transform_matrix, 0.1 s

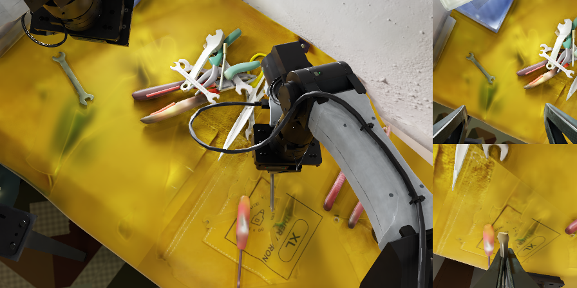R 233 -142 102, -17 -5 -98, 32 -95 -1, 5. L 293 182 248, 28 3 -96, 21 -98 3, 75. Camera 2 -3 845, 30 -5 -95, 30 -94 14
right matrix: 0.933 0.319 -0.167 0.233 0.315 -0.948 -0.048 -0.142 -0.173 -0.008 -0.985 0.102; gripper: 0.005
left matrix: 0.935 0.214 0.284 0.293 0.214 -0.976 0.033 0.182 0.284 0.030 -0.958 0.248; gripper: 0.075

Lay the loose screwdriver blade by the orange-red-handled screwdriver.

right matrix: 0.946 0.224 -0.234 0.186 0.222 -0.974 -0.037 -0.165 -0.236 -0.017 -0.971 0.088; gripper: 0.000
left matrix: 0.841 0.503 0.202 0.313 0.506 -0.862 0.038 0.137 0.193 0.070 -0.979 0.216; gripper: 0.065
